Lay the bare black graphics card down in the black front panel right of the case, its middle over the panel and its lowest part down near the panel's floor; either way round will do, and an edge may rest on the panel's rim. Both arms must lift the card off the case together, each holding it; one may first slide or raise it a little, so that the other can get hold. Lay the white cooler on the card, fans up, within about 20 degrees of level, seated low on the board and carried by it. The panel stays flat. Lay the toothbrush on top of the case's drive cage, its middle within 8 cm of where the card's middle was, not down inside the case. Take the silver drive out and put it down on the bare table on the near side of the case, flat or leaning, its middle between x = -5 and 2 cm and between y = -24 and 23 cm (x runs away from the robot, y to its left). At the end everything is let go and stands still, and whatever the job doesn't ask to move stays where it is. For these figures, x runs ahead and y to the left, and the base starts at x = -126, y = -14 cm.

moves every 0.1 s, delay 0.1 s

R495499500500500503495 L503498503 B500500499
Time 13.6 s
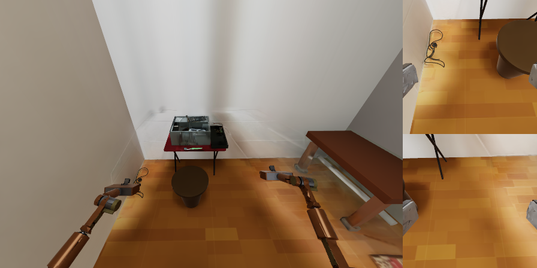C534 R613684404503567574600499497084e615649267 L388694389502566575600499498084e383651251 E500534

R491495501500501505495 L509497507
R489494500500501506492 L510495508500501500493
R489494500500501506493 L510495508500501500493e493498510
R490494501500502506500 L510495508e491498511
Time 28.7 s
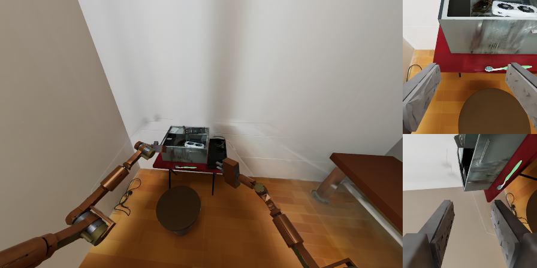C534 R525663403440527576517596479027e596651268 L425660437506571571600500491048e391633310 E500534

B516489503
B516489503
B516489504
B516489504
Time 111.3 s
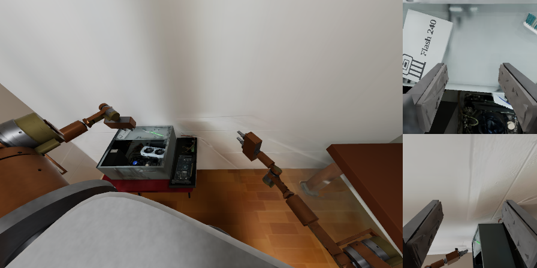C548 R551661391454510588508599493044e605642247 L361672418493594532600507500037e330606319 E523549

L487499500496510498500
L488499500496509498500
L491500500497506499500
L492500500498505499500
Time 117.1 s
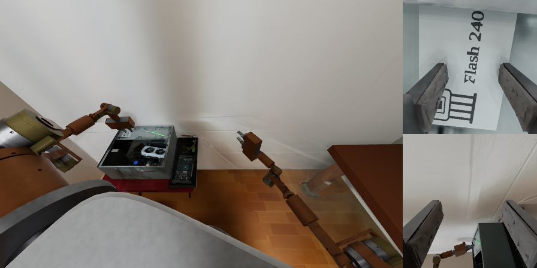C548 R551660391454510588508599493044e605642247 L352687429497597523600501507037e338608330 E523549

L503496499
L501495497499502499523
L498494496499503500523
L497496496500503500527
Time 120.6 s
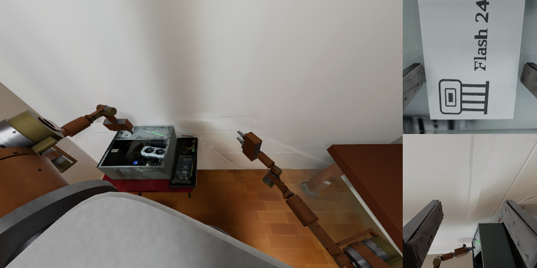C548 R551660391455510588508599493044e605642247 L350688426501598522600500496069e335607327 E523549

L500500501500500500490
L500500501500500500495
L500500500500500500495
L500500500500500500495
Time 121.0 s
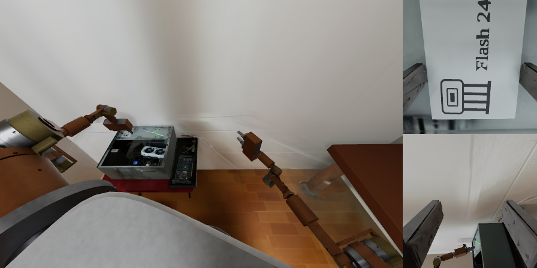C548 R551660391455510588508599493044e605642247 L350688426501598522600500496068e335607327 E523549

L501500500500501500505
hold
hold
L500499500498500500500
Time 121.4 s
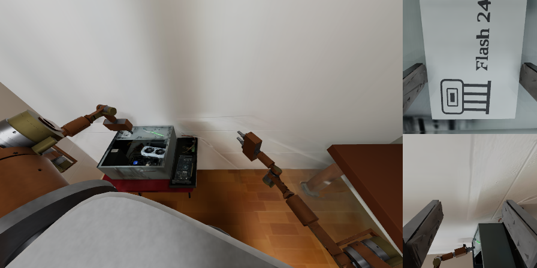C548 R551660391455510588508599493044e605642247 L350688426501598522600500495068e335607328 E523549

L500498500497500500500
L500496500495500500500
L500496499493500501500
L501496496496499501500
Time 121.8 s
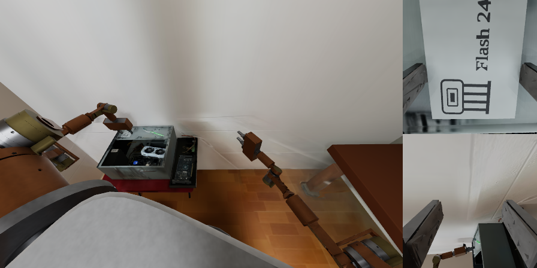C548 R551660391455510588508599493044e605642247 L350687425501599516600500495068e336606330 E523549

L501497492498499500500
L500495490
L499492490500499500500
L498490491502500500500
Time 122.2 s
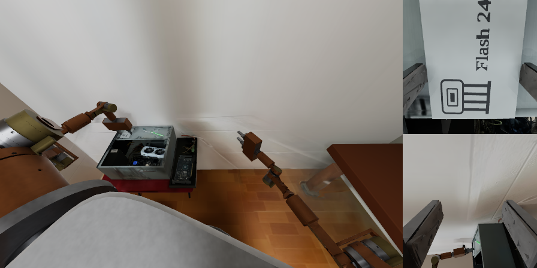C548 R551660391455510588508599493044e605642247 L350685422500599513600500497068e335605330 E523549

L496490492502502500500
L495490492502502500500
L497493494
L496496492500503500500
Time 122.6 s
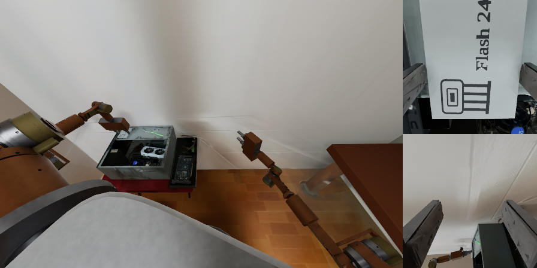C548 R551660391454510588508599493044e605642247 L349681418501599517600500495068e330603324 E523549

L494495490501506500500
L493495488501506500500
L493496487501505500500
L493495488501506500500
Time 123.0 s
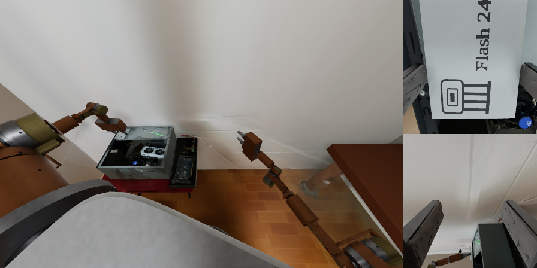C548 R551660391455510588508599493044e605642247 L347678414502598519599500487068e326601319 E523549

L494497491500504500500
L494498490500504500500
L494498488500507500500
L494499487500507500500
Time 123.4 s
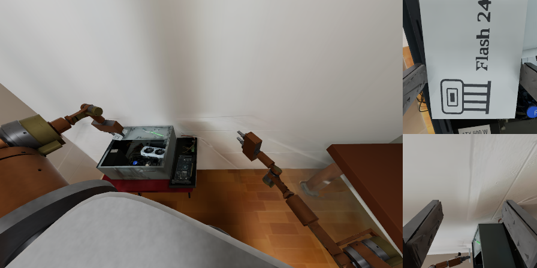C548 R551660391455510588508599493044e605642247 L344677410504598520597500478068e322598314 E523549

L494499486500506500500
L494499486500506500500
L496500492500504500500
L496500491499504500500
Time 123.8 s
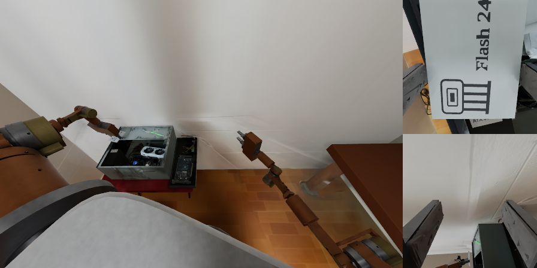C548 R551660392454510588508599493044e605642247 L342676406506598520595501470068e319596309 E523549

L496500488499507500500
L495500486500507500500
L495500486500507500500
L495501486499507500500
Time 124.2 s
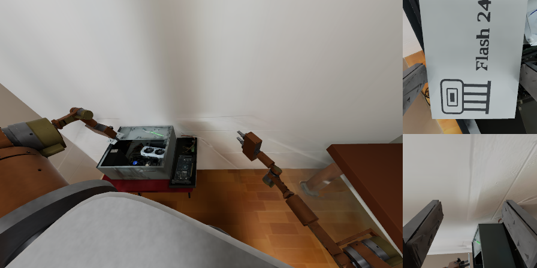C548 R551660392454510588508599493044e605642247 L340675401508598520591501459068e317593305 E523549

L495500487499506500500
L495500486499507500500
L494501486499507500500
L494500486500507500500
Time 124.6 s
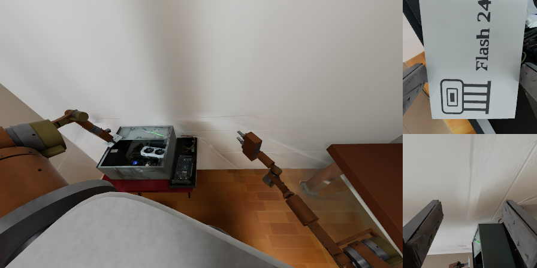C548 R551660392455510588508599493044e605642247 L338675395510598518587500450068e315591300 E523549

L495500487500507500500
L495501487499506500500
L496500486499507500500
L495500486499507500500
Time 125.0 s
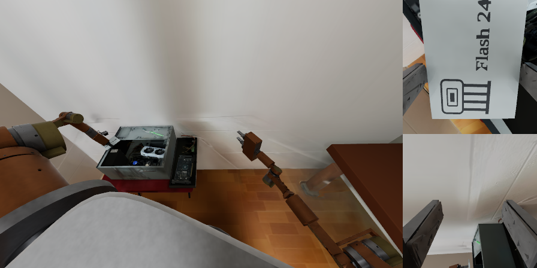C548 R551660392455510588508599493044e605642247 L337675390512598517580500441068e313589296 E523549

L495500486500507500500
L495500487500507500500
L495501487499506500500
L495500486499507500500
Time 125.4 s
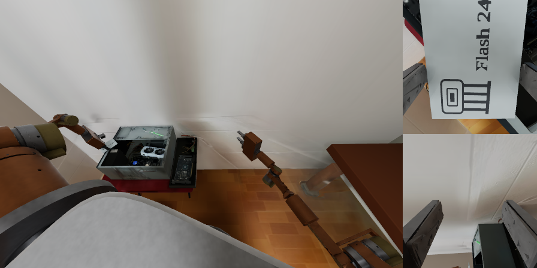C548 R551660392455510588508599493044e605642247 L334675385514598516574500433068e312586291 E523549

L495500486499507500500
L495500486500507500500
L496500487500507500500
L495501486499506500500
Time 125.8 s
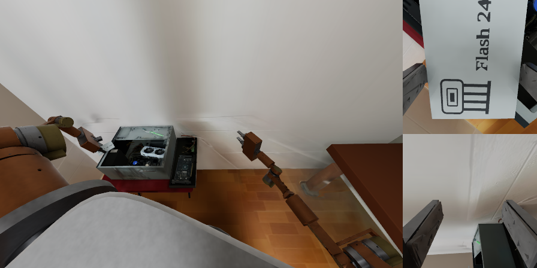C548 R551660392454510588508599493044e605642247 L333675379515598514566501425068e311584287 E523549

L495501486499507500500
L495500486499507500500
L495500486500507500500
L496500487500507500500
